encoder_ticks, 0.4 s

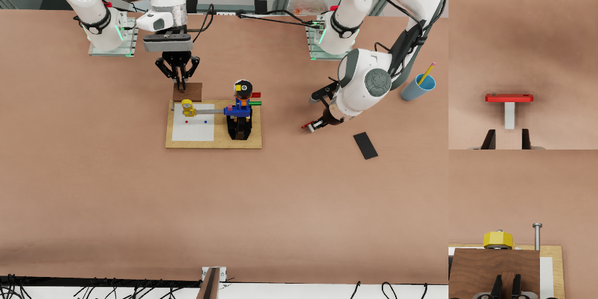R joints -8 -10 58 -136 -29 150 72, 404 -113 276, 52 4 -86, 3 -100 -3, 13. L joints -17 13 1 -140 -9 148 143, 440 394 67, -12 -5 -99, -48 88 1, 28. Camera 840 27 936, -32 0 -95, -1 100 0
1956,1939,2713,499,1718,3751,2873,13,1858,2196,2064,450,1944,3736,3673,28

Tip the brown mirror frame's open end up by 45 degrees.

1999,1917,2640,443,1816,3863,2794,0,1862,2245,2057,465,1928,3758,3686,27
